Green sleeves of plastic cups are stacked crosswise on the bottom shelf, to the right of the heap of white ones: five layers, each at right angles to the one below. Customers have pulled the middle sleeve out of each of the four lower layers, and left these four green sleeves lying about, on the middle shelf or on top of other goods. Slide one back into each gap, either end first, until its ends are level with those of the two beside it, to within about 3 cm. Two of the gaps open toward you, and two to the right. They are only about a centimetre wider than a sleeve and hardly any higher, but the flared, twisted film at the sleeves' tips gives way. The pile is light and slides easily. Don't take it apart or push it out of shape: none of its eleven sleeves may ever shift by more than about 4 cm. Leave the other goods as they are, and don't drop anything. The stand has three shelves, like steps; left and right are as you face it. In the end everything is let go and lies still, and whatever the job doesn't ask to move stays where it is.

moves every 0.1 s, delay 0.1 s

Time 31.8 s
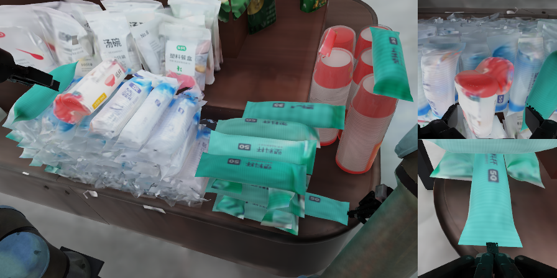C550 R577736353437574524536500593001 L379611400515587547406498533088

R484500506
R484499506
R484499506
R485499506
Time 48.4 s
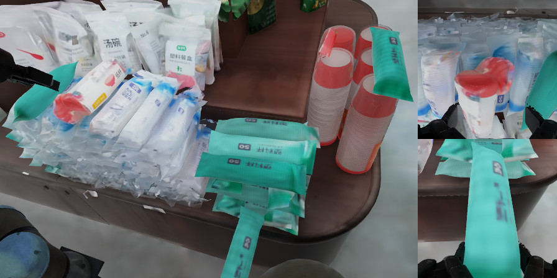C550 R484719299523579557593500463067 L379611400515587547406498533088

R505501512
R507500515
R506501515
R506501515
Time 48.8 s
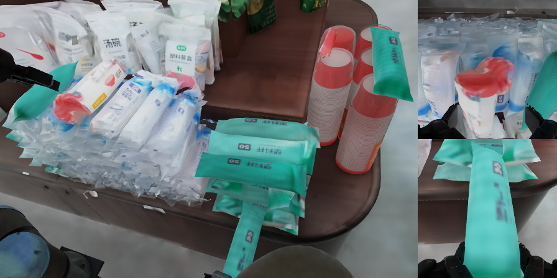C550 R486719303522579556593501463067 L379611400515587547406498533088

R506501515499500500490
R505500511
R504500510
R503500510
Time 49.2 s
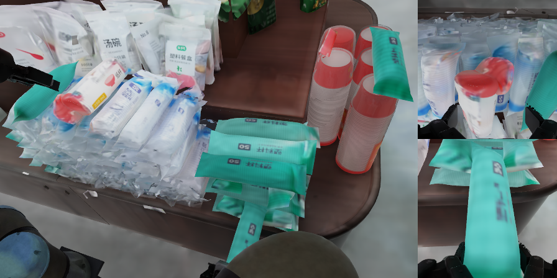C550 R488719308522580556593500463067 L379611400515587547406498533088

R504501511498500500490
R504501511497500501490
R504500510497500501490
R504500511497500502490
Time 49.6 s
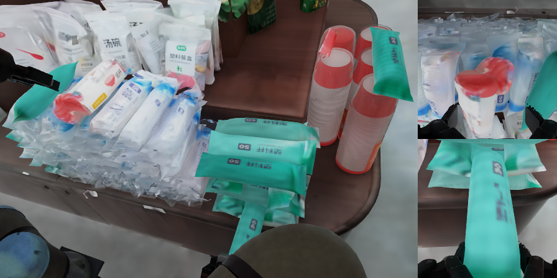C550 R490720312522581554593500463067 L379611400515587547406498533088

R504500510497500501490
R504500511497500501490
R505500512
R505500514
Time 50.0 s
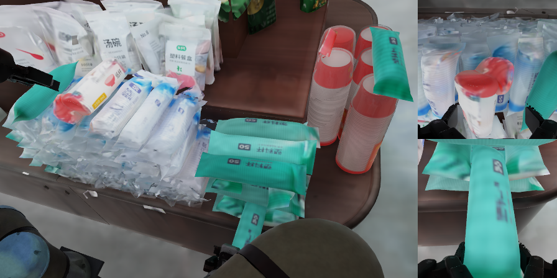C550 R491720316521583551593500463067 L379611400515587547406498533088

R506500516
R505500516
R506500516
R506500515
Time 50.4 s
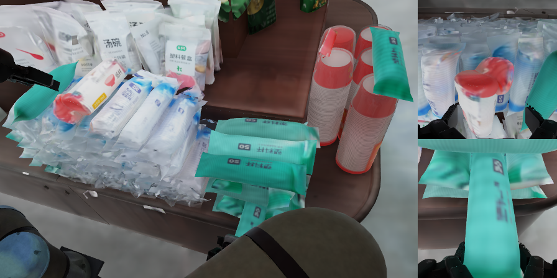C550 R493720321521583551593500463067 L379611400515587547406498533088

R504500511
R504500511
R504500512
R506501515
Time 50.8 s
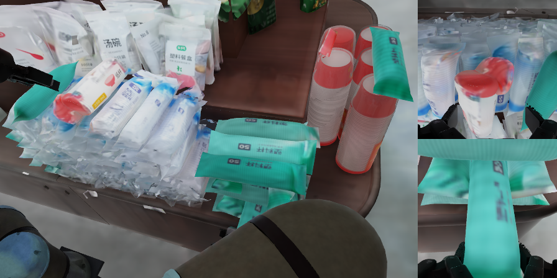C550 R495720326521583551593500463067 L379611400515587547406498533088

R506500516
R506500516
R506500516
R504501511
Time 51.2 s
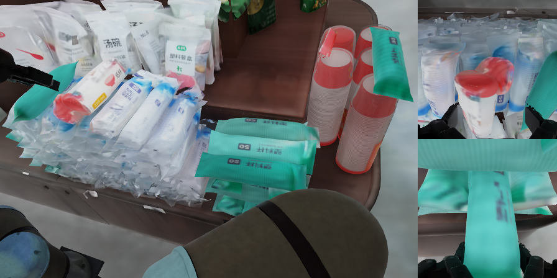C550 R497720331521583551593500463067 L379611400515587547406498533088

R504500511
R504500512
R506500516
R506501515
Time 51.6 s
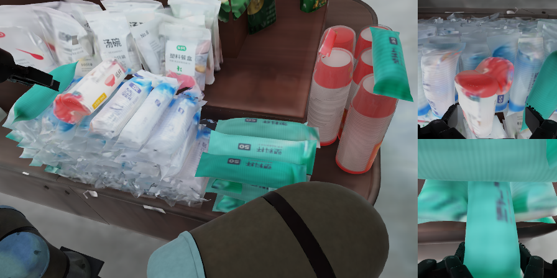C550 R499719336521583551593500463067 L379611400515587547406498533088

R506500515
R505500515
R504500511
R503500508
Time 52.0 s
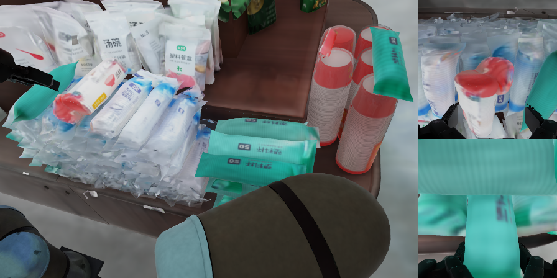C550 R501719341521583551593500463067 L379611400515587547406498533088

R503501506
R502501505500500501515
R501501503500500501515
R499500500500500500515
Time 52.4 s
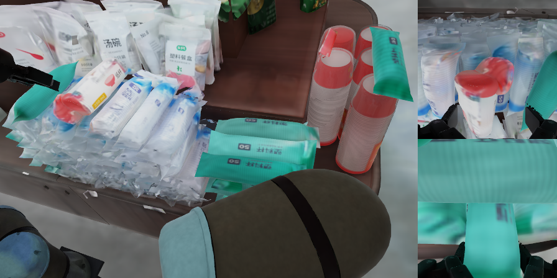C550 R502720343521583551593500463069 L379611400515587547406498533088

R500500500500500500510
hold
hold
hold
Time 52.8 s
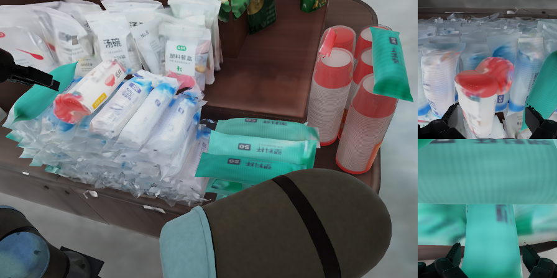C550 R502720344520583551593501462081 L379611400515587547406498533088

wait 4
R498500494501500499500
R496500489503500498500
R494500485505500498500
R494500485506500498500
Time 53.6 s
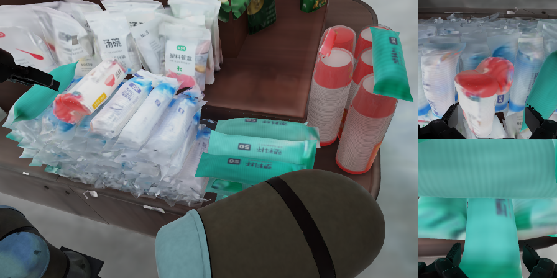C550 R501720341521582553593500463081 L379611400515587547406498533088

R495500489504500499500
R495499489504500498500
R495499489504500498500
R494499485505500498500
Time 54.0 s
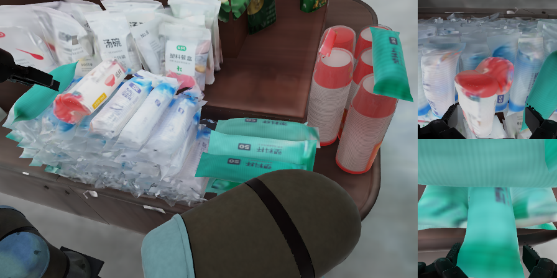C550 R499720337523578558593500463081 L379611400515587547406498533088

R494500485505500498500
R496500489504500499500
R496500490503500499460
R496499489501501500460
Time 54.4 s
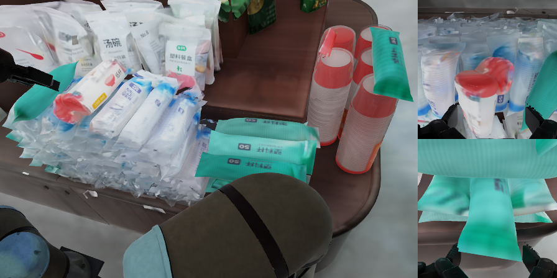C550 R497720332525575562593500463081 L379611400515587547406498533088

R496500492500500500460
R499500497500500501460
R501500502500500501460
R501500502500501500461
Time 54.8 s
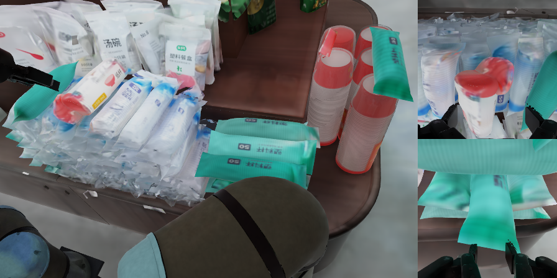C550 R496720329525574562593500463033 L379611400515587547406498533088

R500500502500500500474
R500499503501500500490
R500499502
R501500502
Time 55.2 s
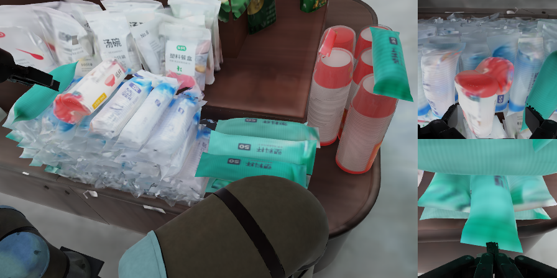C550 R496720330525574562593500463001 L379611400515587547406498533088

R503499508
R504499513
R505499517
R505500516
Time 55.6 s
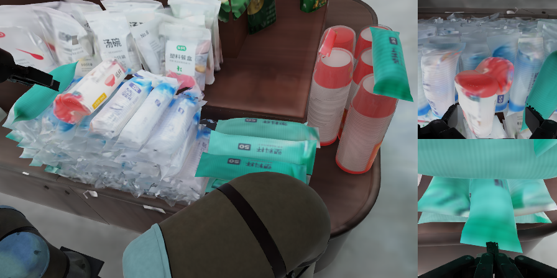C550 R498719333525574562593500463001 L379611400515587547406498533088

R506500516
R505500515
R505500515
R505500515
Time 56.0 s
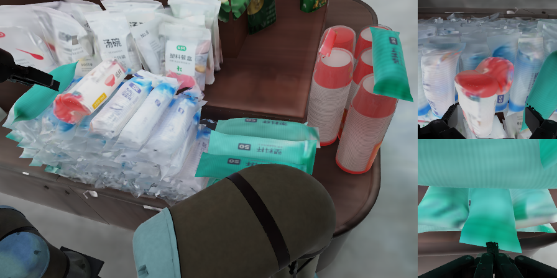C550 R500719338525574562593500463001 L379611400515587547406498533088

R506500516
R506499517
R506499517
R505499515
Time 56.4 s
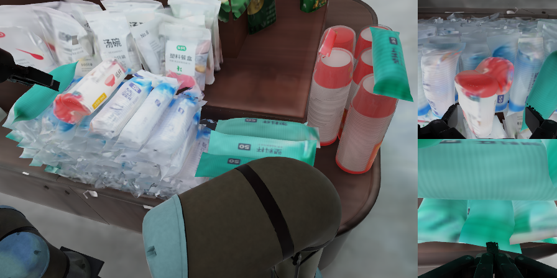C550 R502719343525574562593500463001 L379611400515587547406498533088

R504500511
R503500508
R498492495
R493484483
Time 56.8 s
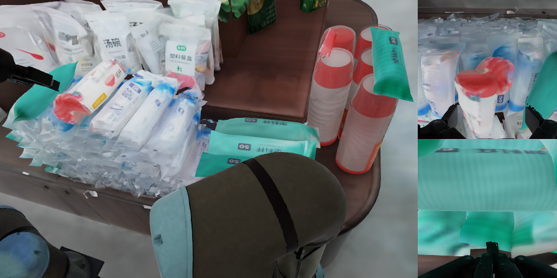C550 R503719347525574562593500463001 L379611400515587547406498533088

R486470465500500500540
R483462458500500500540
R481455452500500501540
R481455452501500501540
